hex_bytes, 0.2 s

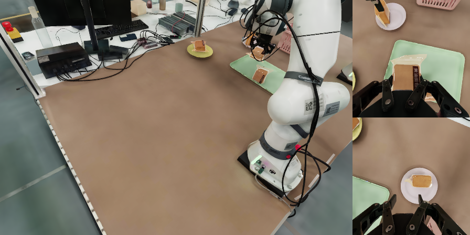R 642 641 1397, 0 100 0, 50 0 87, 70. L 563 641 1113, 14 96 24, 81 3 -58, 71. Camera 766, 6 76 65, 100 -8 0

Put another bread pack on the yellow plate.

78A7278067F980980035A7C37097F482A7FC781328
